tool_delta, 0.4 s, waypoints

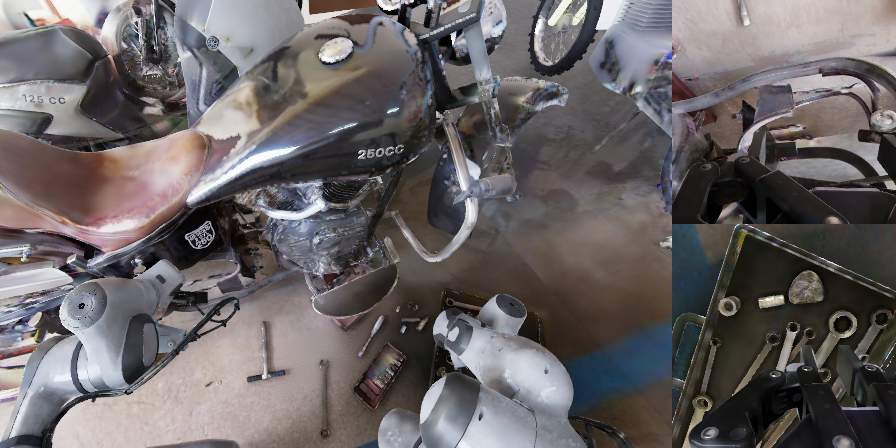R 382 1040 323, -5 100 -5, -5 5 100, 25. L -389 743 382, -3 88 48, -100 0 -6, 89. Camera 1146, -1 76 64, 100 1 0

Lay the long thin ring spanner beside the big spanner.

R420454511494496527499
